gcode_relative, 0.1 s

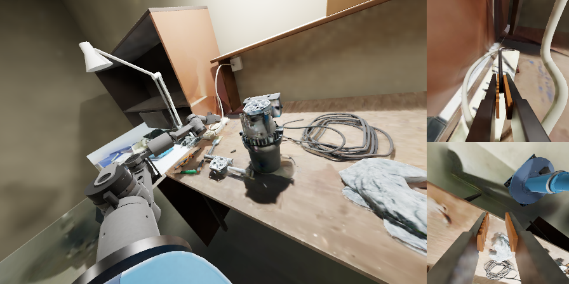R 369 -270 242, 0 0 -100, -73 68 0, 20. L 622 815 78, 69 52 -51, 61 -79 2, 5. Base. Head 57 42. Camera 206 37 441, 35 79 -50, 77 -55 -32

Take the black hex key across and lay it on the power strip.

T1 G91 G1 X0.0 Y0.0 Z0.0 A0.0 B0.0 C0.0 S19.5
T2 G91 G1 X-0.3 Y1.1 Z-1.5 A0.2 B0.1 C0.0 S0.0
